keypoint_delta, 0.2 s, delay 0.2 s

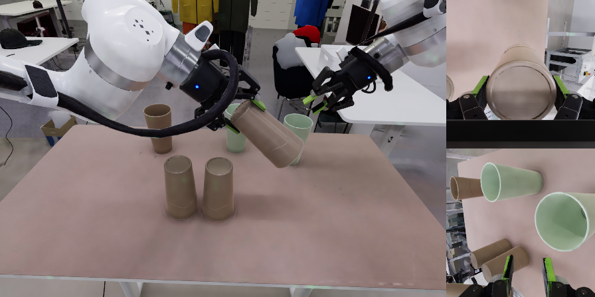R 261 321 629, -69 72 7, 72 69 -1, 38. L 66 277 470, 76 65 9, 65 -76 0, 70. Camera 555, 2 61 79, 100 -3 0

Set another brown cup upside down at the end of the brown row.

R488500526555561492568527490 L547517478432585506467502506
